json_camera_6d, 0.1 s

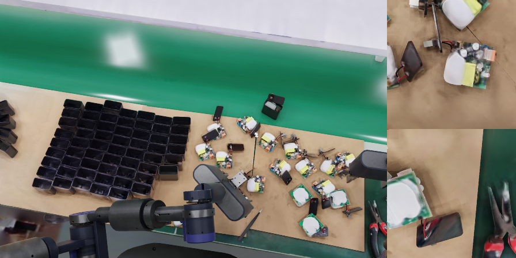R 490 148 1158, -1 39 92, 99 14 -5, 90. L 118 167 1127, 36 10 93, 64 70 -32, 90. Camera 1205, 0 -42 -91
{"right": {"position": [0.490, 0.148, 1.158], "rotation": [0.151, -0.908, 0.391, 0.989, 0.143, -0.050], "gripper": 0.090}, "left": {"position": [0.118, 0.167, 1.127], "rotation": [0.680, -0.709, -0.186, 0.640, 0.698, -0.323], "gripper": 0.090}}

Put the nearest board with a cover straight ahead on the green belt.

{"right": {"position": [0.488, 0.147, 1.158], "rotation": [0.151, -0.908, 0.392, 0.988, 0.143, -0.050], "gripper": 0.090}, "left": {"position": [0.119, 0.166, 1.128], "rotation": [0.698, -0.688, -0.197, 0.614, 0.717, -0.330], "gripper": 0.090}}
